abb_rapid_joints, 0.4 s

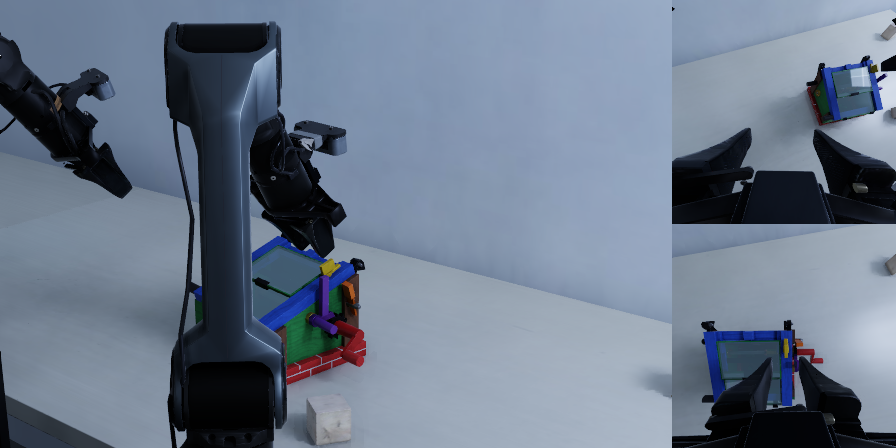R joints 44 101 -72 -27 52 65, 346 -97 163, 47 -7 -88, -16 -99 -1, 36. L joints -14 66 -39 -16 30 21, 284 205 203, 59 -25 -76, -39 -92 0, 85. Camera -577 -894 577, 73 61 -31, 64 -77 0
T_ROB_R: MoveAbsJ [44.3,100.7,-72.0,-26.9,51.7,65.1], vmax, fine, tool0;
T_ROB_R: g_MoveTo 35.5;
T_ROB_L: MoveAbsJ [-13.5,66.2,-39.3,-15.7,29.9,21.4], vmax, fine, tool0;
T_ROB_L: g_MoveTo 84.8;

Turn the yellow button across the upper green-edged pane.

T_ROB_R: MoveAbsJ [44.4,100.8,-72.2,-27.1,52.1,65.2], vmax, fine, tool0;
T_ROB_R: g_MoveTo 34.6;
T_ROB_L: MoveAbsJ [-12.9,66.0,-39.5,-15.1,28.2,19.9], vmax, fine, tool0;
T_ROB_L: g_MoveTo 85.0;
